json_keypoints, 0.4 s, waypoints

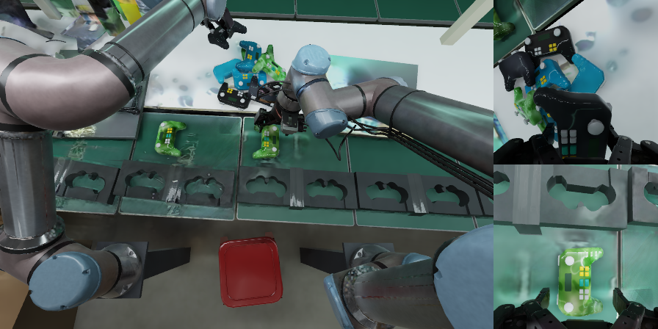R 441 -92 93, -3 16 -99, 5 99 16, 88. L 798 89 173, 5 -36 -93, 50 82 -29, 72. Camera 85 0 757, 33 0 -94, 0 -100 0
{"right": {"points": [444.2, -111.8, 211.6, 438.1, -145.4, 84.6, 443.6, -39.3, 101.9]}, "left": {"points": [791.1, 132.2, 284.6, 820.7, 126.5, 159.6, 774.6, 51.3, 186.1]}}

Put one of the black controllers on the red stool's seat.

{"left": {"points": [634.1, 178.1, 388.4, 652.5, 157.3, 268.9, 621.5, 118.0, 282.2]}}
